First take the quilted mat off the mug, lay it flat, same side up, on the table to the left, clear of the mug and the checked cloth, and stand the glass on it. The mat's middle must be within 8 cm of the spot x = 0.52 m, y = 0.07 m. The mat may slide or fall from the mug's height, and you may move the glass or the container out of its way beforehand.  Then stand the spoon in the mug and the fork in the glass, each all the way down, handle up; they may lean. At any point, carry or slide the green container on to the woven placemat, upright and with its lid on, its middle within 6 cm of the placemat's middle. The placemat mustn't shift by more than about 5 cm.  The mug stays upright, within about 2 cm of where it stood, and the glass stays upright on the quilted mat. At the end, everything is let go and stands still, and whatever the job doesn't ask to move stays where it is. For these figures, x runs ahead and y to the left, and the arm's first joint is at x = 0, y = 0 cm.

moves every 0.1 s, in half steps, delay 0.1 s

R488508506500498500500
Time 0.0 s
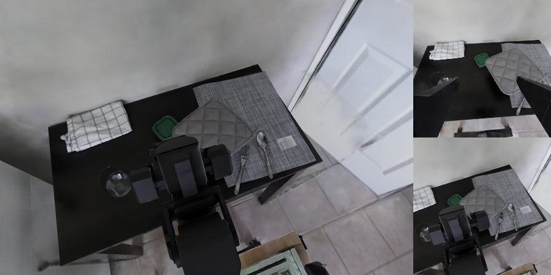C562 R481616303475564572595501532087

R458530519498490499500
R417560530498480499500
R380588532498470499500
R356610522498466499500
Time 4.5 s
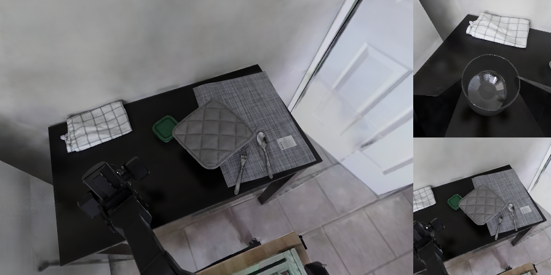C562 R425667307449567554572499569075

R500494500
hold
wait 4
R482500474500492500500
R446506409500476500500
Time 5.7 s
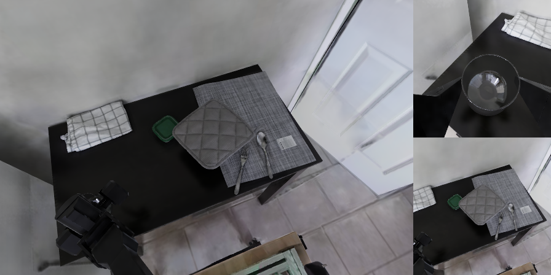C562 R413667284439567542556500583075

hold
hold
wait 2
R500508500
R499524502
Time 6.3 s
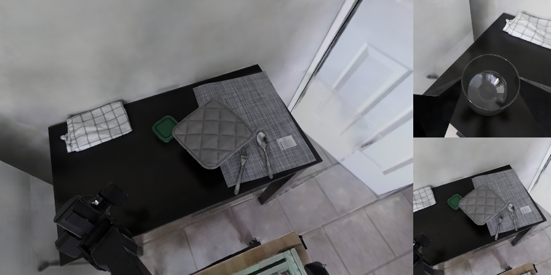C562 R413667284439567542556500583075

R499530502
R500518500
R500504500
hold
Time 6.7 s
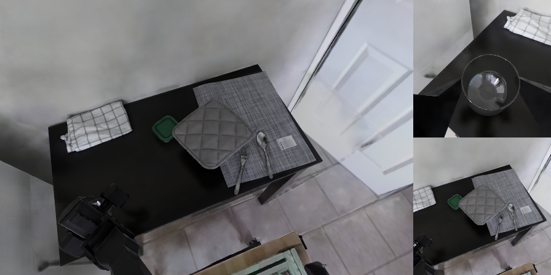C562 R413671284438567542556500583075

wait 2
R500502500500500500514
R500502500500500500511
R501500498500500500507
hold
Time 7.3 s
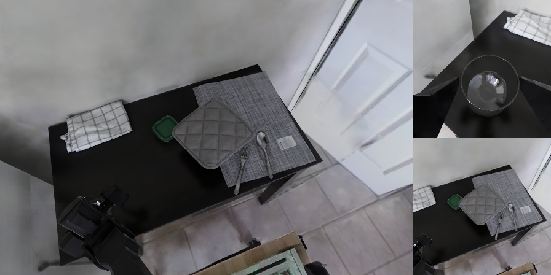C562 R413671284438567542556500583087

hold
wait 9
R513488492508494499500
R542468471530480497500
R564454455547472498500
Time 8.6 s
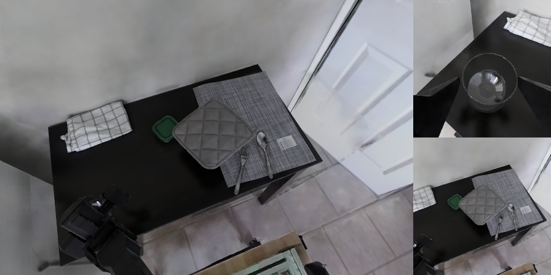C562 R415669283437565543553496585086

R559466462541476499500
R530486480520488500500
R508496496
hold
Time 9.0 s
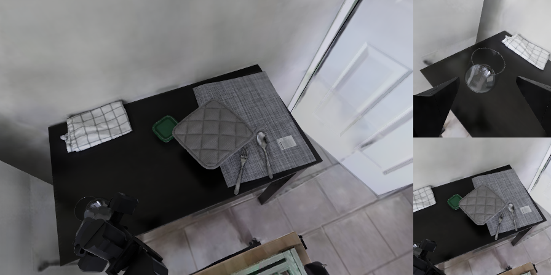C562 R424663277432556547541476588086

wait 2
R502500504501500498500
R514498515508502496500
R532498534516504492500
R550496550522508487500
R567496561528510483500
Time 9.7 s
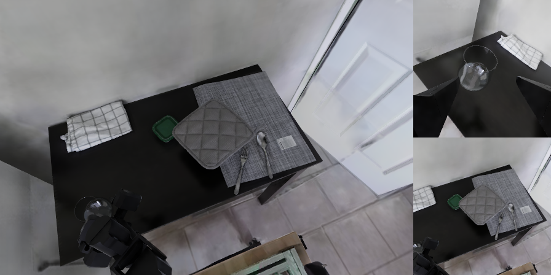C562 R428663281434555552542469586086

R582494567533512480500
R595496569535512474500
R608494569536514469500
R616494565535516464500
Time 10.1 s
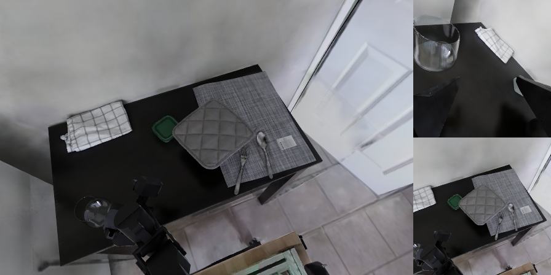C562 R444662294447551568541445573086

R624494558535518461500
R625494550533518457500
R628492539528518456500
R624494528524518455500
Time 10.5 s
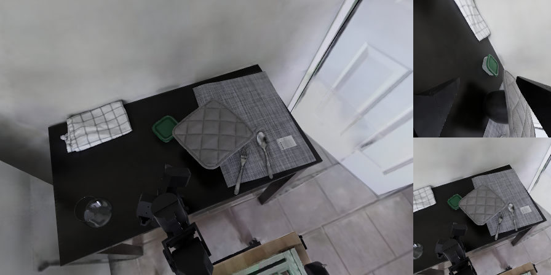C562 R469660305468545583529421554086

R616496520520518457500
R604496511516516459500
R592498504512516464500
R573498500507514470500
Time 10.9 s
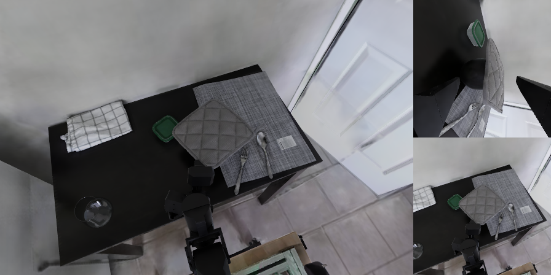C562 R491659308490540591509409541086

R554498498504510478500
R532500497502506487500
R514502498
hold
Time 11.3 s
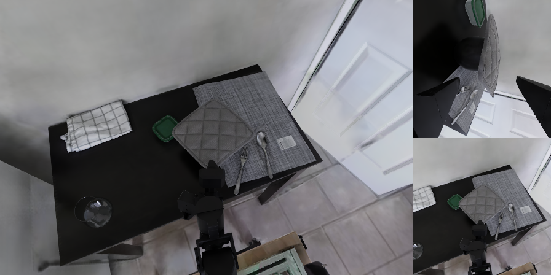C562 R500659308501538593499407538086

hold
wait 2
R500502510510500500490
R500504517520500500490
R500506523526500499487
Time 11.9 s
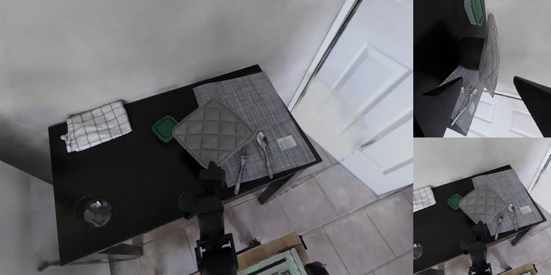C562 R500659309501534594500406534075

R499506524527500500492
R500508523527500500484
R500506523526500499494
R499504514516500499494
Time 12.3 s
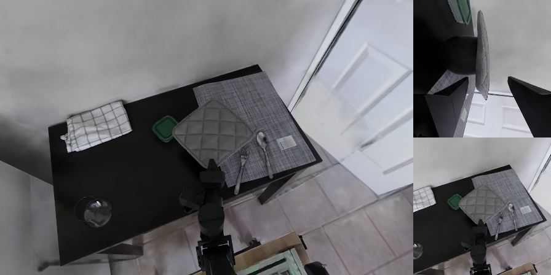C562 R500660314501516599500401516053

R499504514510500500500
R500504517506500499495
R500502517506500499500
R498500516
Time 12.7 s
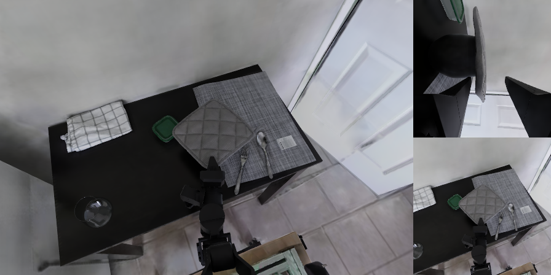C562 R500661317501508600500400508050

R499500514
R499500514
R500502507500498500460
R499500502500498500460
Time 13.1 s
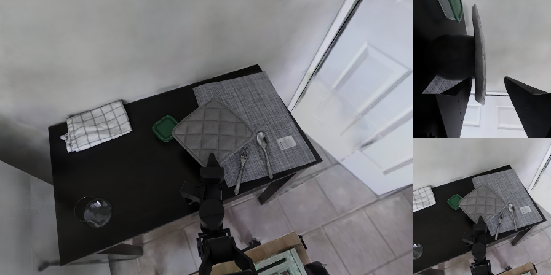C562 R500661319501508600500400508049

R500502500500500500464
R500500500500500500485
R499500502500500500495
R497500500500500500495
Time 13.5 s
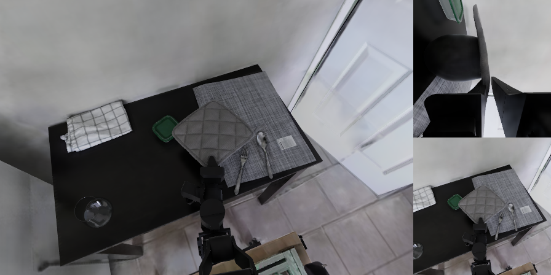C562 R500661320500508600500400508005

R500498500501500498495
R500492500
R500486500
R500480500
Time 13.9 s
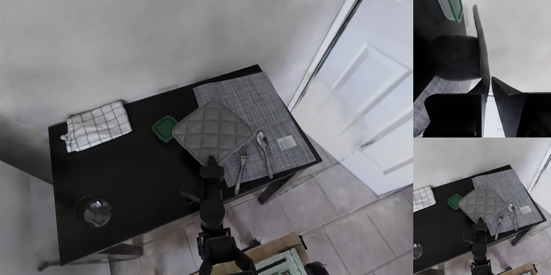C562 R500660320500507600499400507005

R500478500
R500482500
R500484500
R498490499
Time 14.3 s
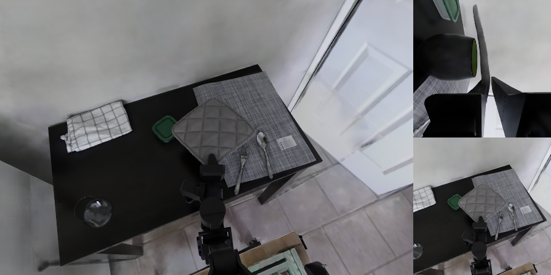C562 R500657320501508600499400508005

R498496499
hold
hold
R484498498499496502495
R446496489499488502495
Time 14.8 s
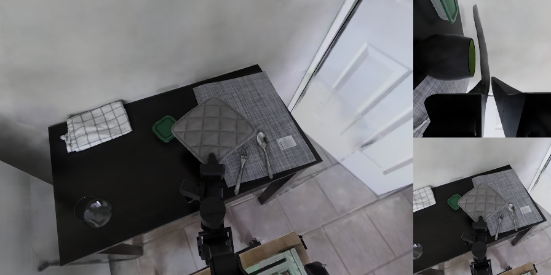C562 R500656319500508600499400508005

R401494475499476502495
R365494456497466500495
R351494438497460500495
R352494424496460499495
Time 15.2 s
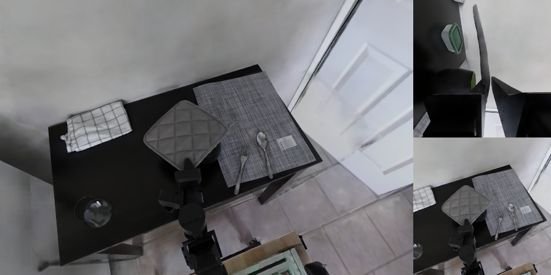C562 R479655313481509598497400509005

R370492420497464500495
R399496429498470499495
R441498453498480499495
R479498482500492500495
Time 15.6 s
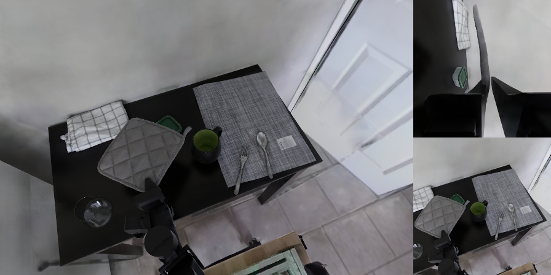C562 R455653299459510591495401509005

R497498498
hold
hold
hold
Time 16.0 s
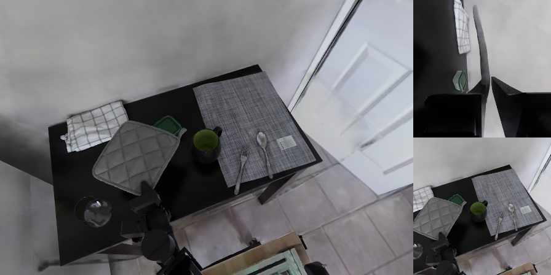C562 R454653298457510590495401509005

R499512502495500496495
R498524503491500496495
R498530506491500496495
R498530506491498496495
R499518504494498498495
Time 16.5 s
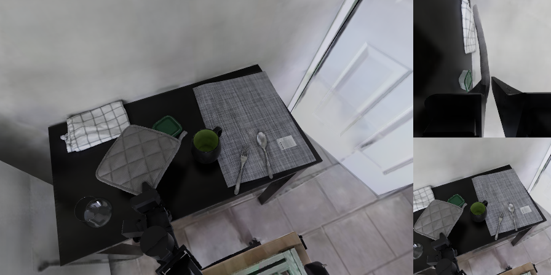C562 R454658298458516589492401514005

R498518503494500498495
R498524503492500497495
R498518503495500496495
R499520504492498497495
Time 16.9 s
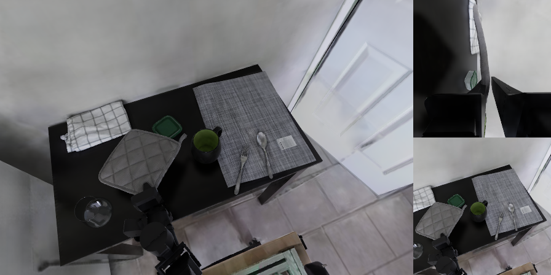C562 R454662299458522588490402519005

R498524506491498496495
R498518503494500498495
R498518503494500498495
R498524503492500497495
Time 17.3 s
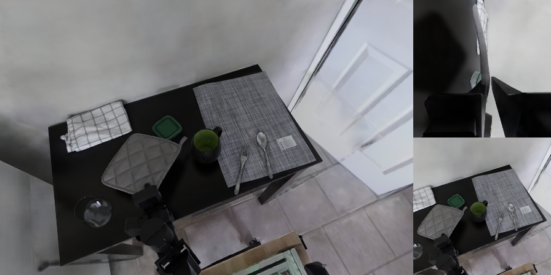C562 R453666300458527587487404523005

R498518503495500496495
R499518502495498496495
R498518503494498498495
R499520502494500498509
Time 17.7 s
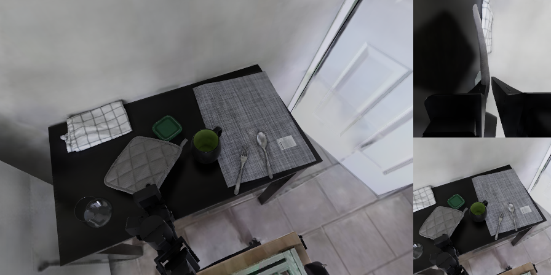C562 R453670300458531585485405527005

R499518502
R499516502491500496521
R499516502484500491521
R499516502480500490530
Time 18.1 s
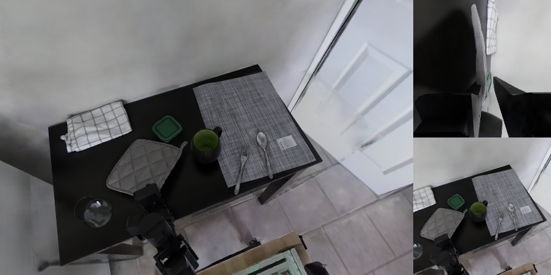C562 R453673300459537584483407532022

R500516500480500490516
R500514500480500490523
R501518498478500489511
R501518496478498489518
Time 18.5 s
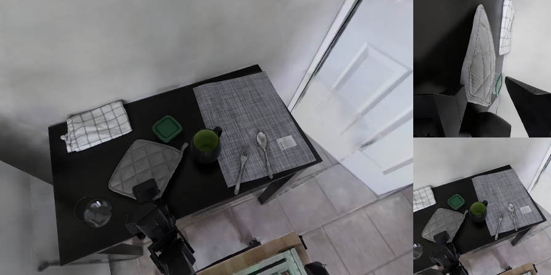C562 R453677300463551577476414545057

R501518496477500490508
R501516496477500490516
R501518496477500488508
R504512491480500490512
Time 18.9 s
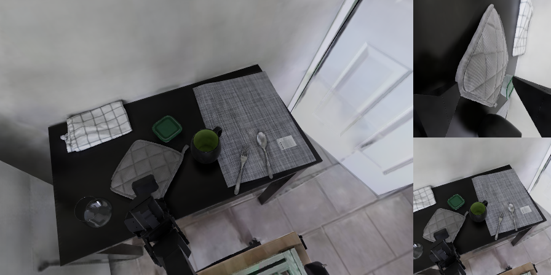C562 R454680300467565568470424558078

R507508488485500494500
R508506483491500496500
R506498485
R505496486
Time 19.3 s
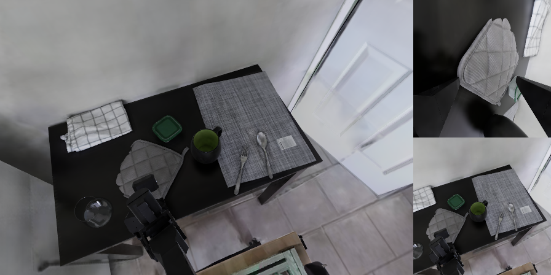C562 R455682297470573562466431565085

R506496489
R506500492
R506490492
R504478491
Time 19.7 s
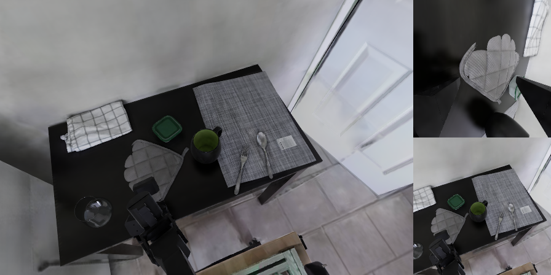C562 R456681295470573562466431565085

R502482494
R501484496
R502482497
R501486498
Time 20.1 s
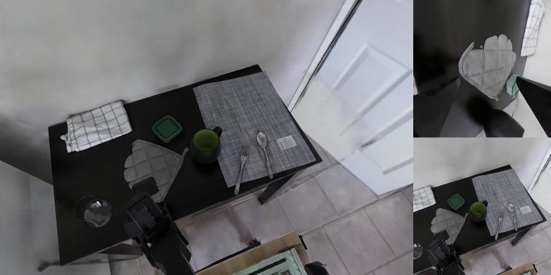C562 R456678294470573562466431565085

R500494500
hold
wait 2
R498498503497500500500
R494494515495506506500
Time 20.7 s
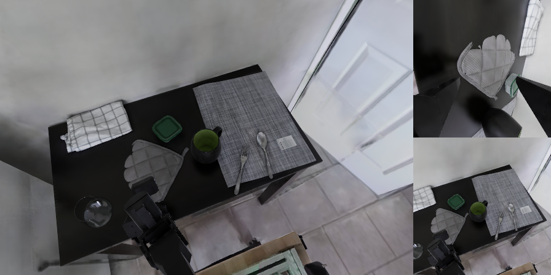C562 R456676294470573561466432565085

R490492533490514513500
R485490549486520519500
R481486566482524524500
R479486577480530527500
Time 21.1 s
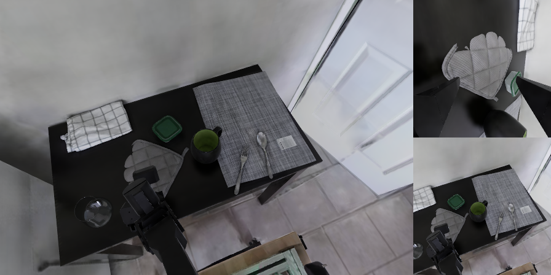C562 R454674302469574560480434572085

R481484588479534532500
R488488596476538535500
R493492602474540538500
R499496604471542538500
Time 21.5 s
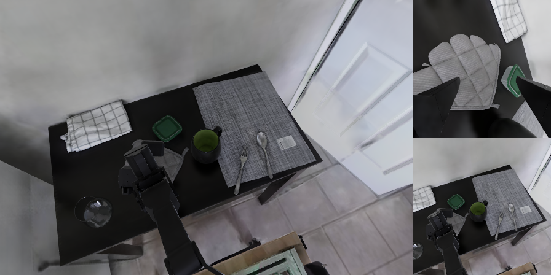C562 R451671320467576556514445582085

R506500605471542538500
R514506601472542537500
R521508596474540535500
R525510586476538532500
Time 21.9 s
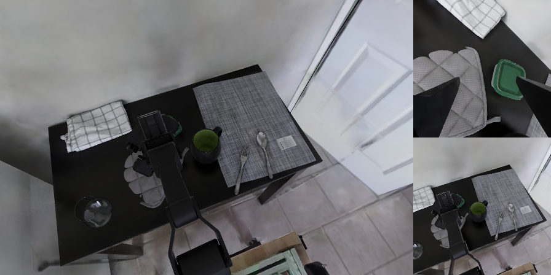C562 R453672341464577552551469580085

R526512575477534530500
R526514565482530527500
R524512551485524524500
R518512536488518516500
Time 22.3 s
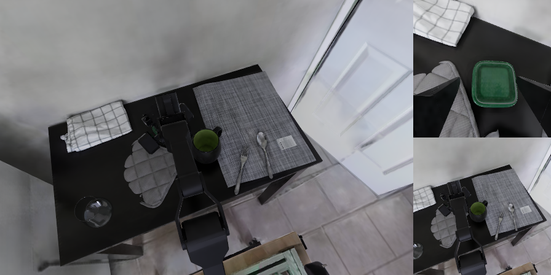C562 R458674355461577551573492568085

R512508521491510508500
R504504508496504505500
hold
hold
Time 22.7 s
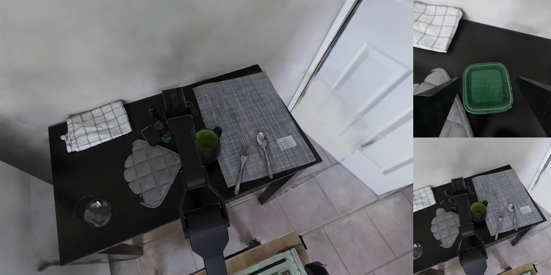C562 R460675359460577550577499563085

hold
hold
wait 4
R501508498500500500484
R501514498500500500484
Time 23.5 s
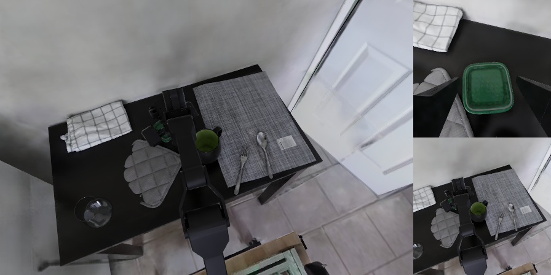C562 R460676359459577550577500564080

R502522497498500499486
R501522498
R501520498500500500495
R502518501500500500506
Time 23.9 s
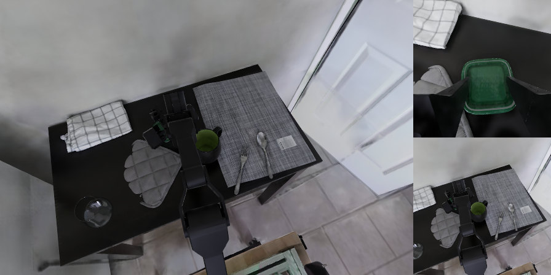C562 R460679359460577549577500564059

R502518501
R502518501
R490512503500506500500
R482506504500514500500
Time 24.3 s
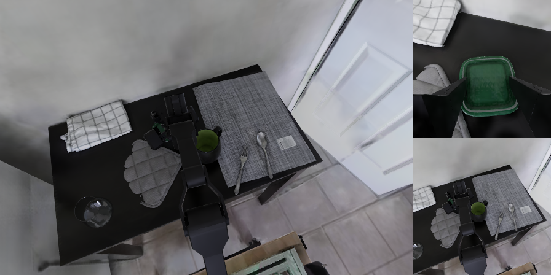C562 R460681359459576550577499563062

R476506505497520500500
R475506506497520500500
R475506506499520502500
R475506506499520502500
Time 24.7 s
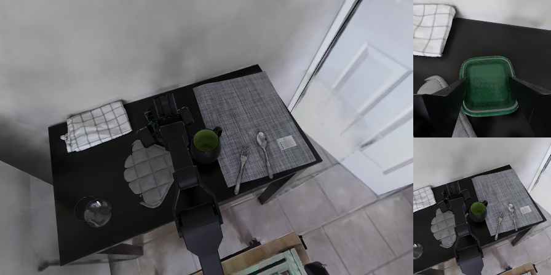C562 R456681361466576555585500553062

R479506504497520500500
R482506504498516499500
R490496500498508499500
R498486499
